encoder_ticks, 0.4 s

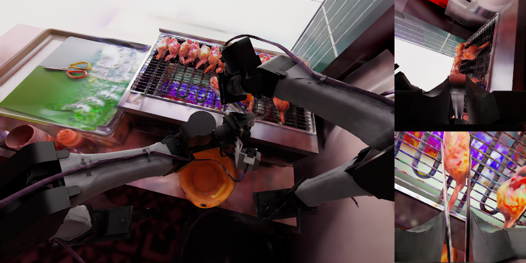R joints 32 98 83 -41 15 18, 373 -142 252, 59 7 -80, 15 -99 3, 35. L joints -64 107 63 44 17 64, 232 -175 330, 16 -99 1, -42 -7 -90, 22. Camera 32 25 702, 42 -9 -90, -10 -99 5
2410,3168,2995,1586,2216,2254,35,1323,3263,2764,2550,2245,2781,22

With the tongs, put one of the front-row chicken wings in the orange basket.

2414,3168,3003,1575,2205,2258,0,1324,3256,2743,2547,2247,2782,0
